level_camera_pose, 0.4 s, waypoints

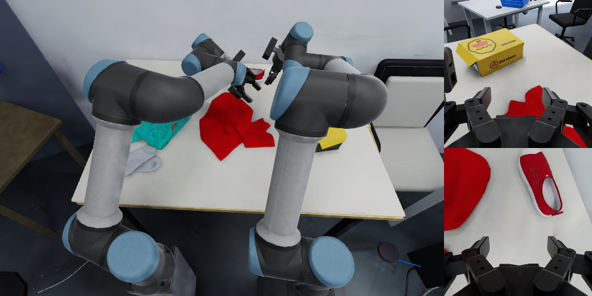R 215 813 903, -21 94 28, 41 -18 89, 78. L 128 779 758, 74 53 -42, -49 -1 -87, 69. Camera 953, 0 84 54, 100 0 0
R554703476479594528541482589078 L532695440574553458451499413069

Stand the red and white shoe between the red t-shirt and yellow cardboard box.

R537705504478597512516491598084 L517690435574553458450500413083
